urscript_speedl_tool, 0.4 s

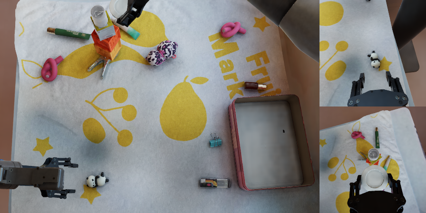R -61 587 378, -52 85 9, 17 0 99, 64. L -198 772 18, 64 77 -3, -5 1 -100, 54. Camera 846, 2 97 25, 100 -2 0

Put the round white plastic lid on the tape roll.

speedl(in_tool([0.091, -0.001, 0.062, 0.00, 0.00, 0.00]), a=5) # right
rq_move(53) # right
speedl(in_tool([0.000, 0.006, 0.078, 0.19, 0.01, -0.21]), a=5) # left
rq_move(70) # left
